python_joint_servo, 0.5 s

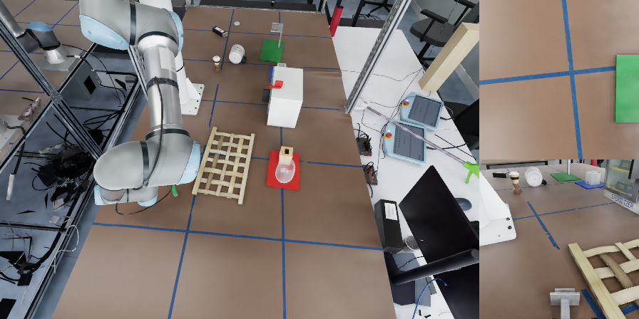R joints -31 -118 90 42 41 5, 133 -435 75, 31 78 -55, 93 -38 -1, 36. L joints -89 -96 -87 -86 -136 7, 526 818 213, -5 1 -100, -11 -99 -1, 88. Camera 422 -1125 1014, -3 57 -82, 100 8 1
right.servo_j([-0.542, -2.059, 1.569, 0.731, 0.717, 0.088])
right.gripper.move(0.036)
left.servo_j([-1.554, -1.674, -1.517, -1.494, -2.365, 0.121])
left.gripper.move(0.088)

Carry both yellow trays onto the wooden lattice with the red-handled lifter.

right.servo_j([-0.582, -2.048, 1.563, 0.747, 0.672, 0.057])
